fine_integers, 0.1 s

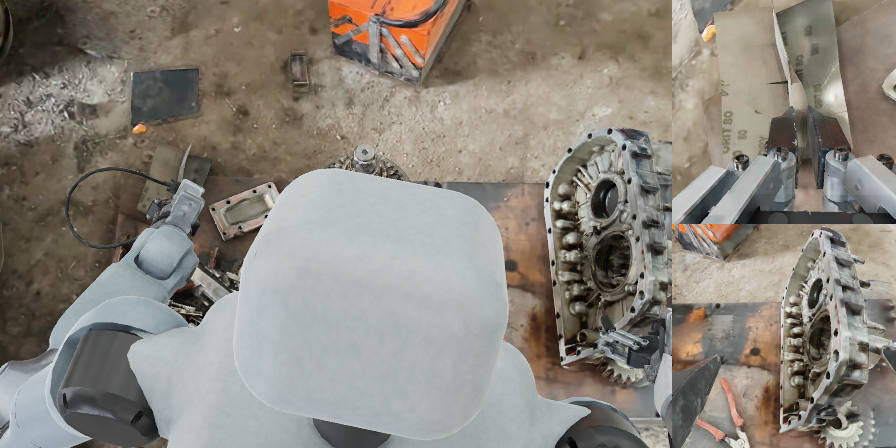R 291 -353 350, 77 16 -61, 23 -97 3, 101. L 444 409 45, 63 25 -74, -13 -90 -41, 8. Camera -132 -10 1468, 38 8 -92, 20 -98 0
29089,-35328,34970,-27317,-3299,-13474,10140,44418,40949,4512,-26110,3733,-8907,810

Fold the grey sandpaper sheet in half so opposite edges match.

29089,-35328,34970,-27317,-3299,-13474,10140,42774,39675,2763,-26590,3864,-8491,0
